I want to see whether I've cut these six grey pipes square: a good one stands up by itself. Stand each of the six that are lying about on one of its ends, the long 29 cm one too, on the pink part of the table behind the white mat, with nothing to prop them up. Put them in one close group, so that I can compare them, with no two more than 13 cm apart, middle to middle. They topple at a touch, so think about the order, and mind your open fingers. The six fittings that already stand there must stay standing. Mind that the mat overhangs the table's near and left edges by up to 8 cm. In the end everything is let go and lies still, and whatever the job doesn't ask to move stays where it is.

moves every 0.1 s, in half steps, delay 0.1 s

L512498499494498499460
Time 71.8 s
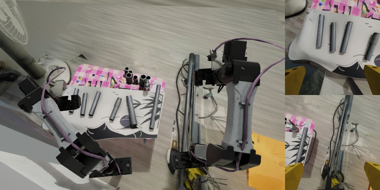C561 R567649350499586552600499503094 L409673335499589546600497507095

L526498496489496498460
L555490516484498502468
L580480534482502502489
L610482564482508504494
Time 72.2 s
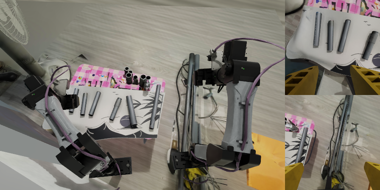C561 R567649350499586552600499503094 L417673339500591541600498504046

L624492579482510504500
L634524581478510503500
L636542579476508502500
L635556566476506504500
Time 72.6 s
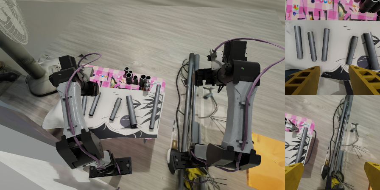C561 R567649350499586552600499503094 L438673352503594534600500490046

L636558562481506505500
L641560557486504503500
L643560556490500502500
L644562552497496503500
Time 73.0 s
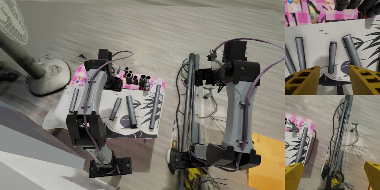C561 R567649350499586552600499503094 L467686362506598521598498479046

L646566545500492502500
L646568535500490502500
L648568533500490502500
L639564533500490502500
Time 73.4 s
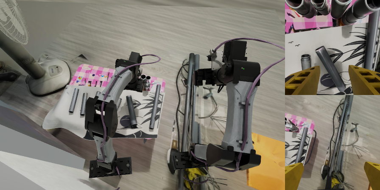C561 R567649350499586552600499503094 L489697366506598517597498476046

L629562531500490502500
L604550529501492504500
L583542528503492503500
L553528522503494503500
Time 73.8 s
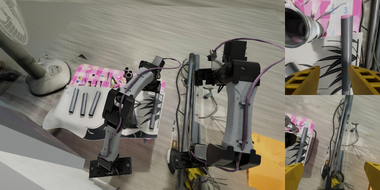C561 R567649350499586552600499503094 L513708371506598516597498476046

L530520515501494504500
L513510509501496504500
L501506506501496506500
L498506500499498506500
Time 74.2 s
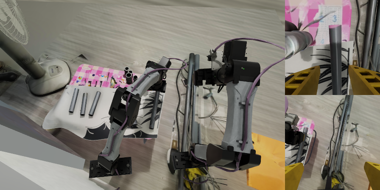C561 R567649350499586552600499503094 L517710373507598517597497478046

L498504500499498506500
L498504500
L498506499
L497508495
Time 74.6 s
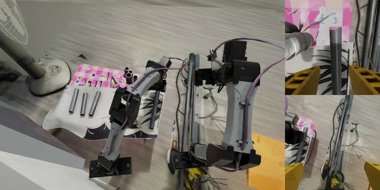C561 R567649350499586552600499503094 L518709373506598518598498478046

L497508495
L497502497
hold
hold
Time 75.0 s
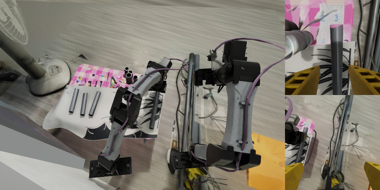C561 R567649350499586552600499503094 L517710373504598517598500478046

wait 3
L513504509503500497500
L523510519507500494500
L526518523509500494500
L524526525511500493500
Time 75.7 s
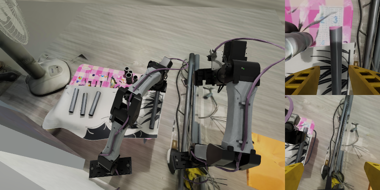C561 R567649350499586552600499503094 L519711374505598518598499478046

L513548513507500494500
L502572501501500498500
L493580489495500503500
L493568489495500503500
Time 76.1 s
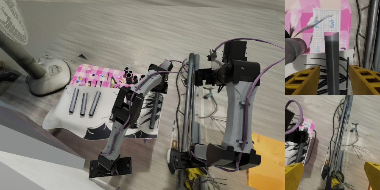C561 R567649350499586552600499503094 L520719374505598519598499478046

L497540495498500500491
L499520496500500500491
L500508500502500500460
L500506500502500500463
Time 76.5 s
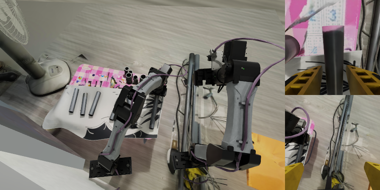C561 R567649350499586552600499503094 L519723374504598518598500478032

L493492487497500503474
L484480475491498506474
L487432499510496506474
L496384526529494501490
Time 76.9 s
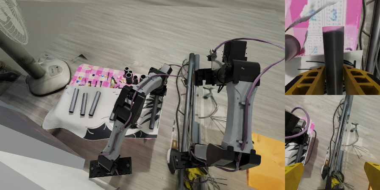C561 R567649350499586552600499503094 L518724372502599516598502479027

L491322549561492496490
L484272563584490490490
L455256570596490487490
L431272574596490487490
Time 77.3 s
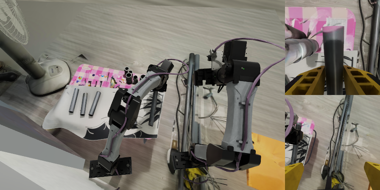C561 R567649350499586552600499503094 L516700378502590544598506483027

L405312582590490491490
L382338592584490492490
L365350598583490495490
L363346598585494494490
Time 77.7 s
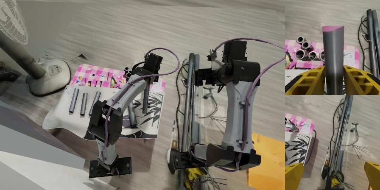C561 R567649350499586552600499503094 L499680389502569573599507491027

L363344597587496496490
L364344592590500497490
L362350586592500497490
L361354580592502499490
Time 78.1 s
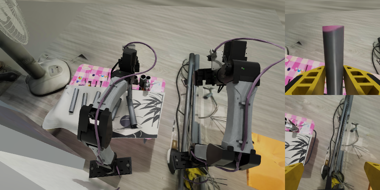C561 R567649350499586552600499503094 L474669403495543590600507502027

L359362573595502502490
L359376571596500504490
L369424562584498507490
L379458554574498507490
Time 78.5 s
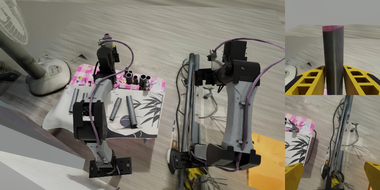C561 R567649350499586552600499503094 L447659416487509599599504513027

L408478538562500508490
L429480529555502507490
L459464518545504506490
L476450512538504505490
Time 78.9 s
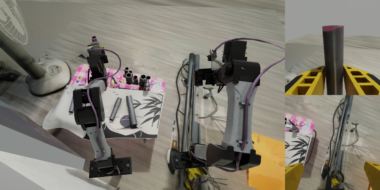C561 R567649350499586552600499503094 L431670423482494598598502518027

L490444502530506505490
L496446499524506505490
L497446497522506505490
L497446497520504506490
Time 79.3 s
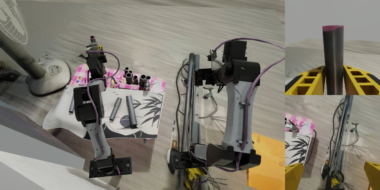C561 R567649350499586552600499503094 L431670424483490598598502518027

L497448497520504506490
L497450497518504506490
L497458497515504505490
L497470497511502504490
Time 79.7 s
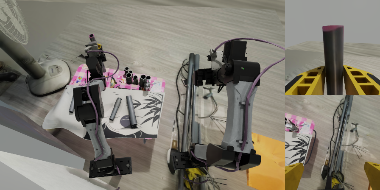C561 R567649350499586552600499503094 L430665424484484597599502516027

L501484498507502502490
L504492499
hold
hold
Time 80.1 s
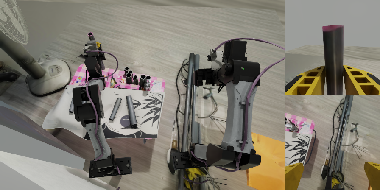C561 R567649350499586552600499503094 L430663424485480597599502515027

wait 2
L499508502
L499514504
L498520507
L498526509
L498530507
L499528506
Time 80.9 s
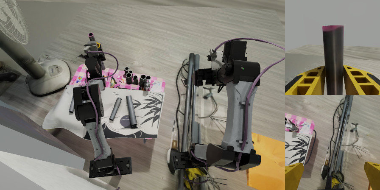C561 R567649350499586552600499503094 L430666425485481597599502515027

L499522504
L500518502
L500514500
L500512500
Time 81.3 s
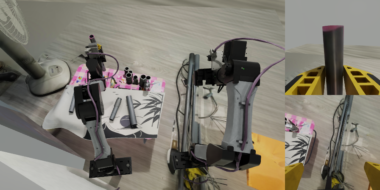C561 R567649350499586552600499503094 L430668426485481597599502515027

L500510500498498500519
L500512500498498500519
L500512500498498499517
L500512500
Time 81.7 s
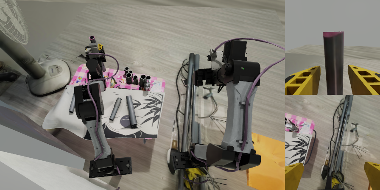C561 R567649350499586552600499503094 L430668426485480597599502515044

L500516500
L500516500
L500516500
L498516500
L498514500
L498514500
L498514500
L498514500
L498512500
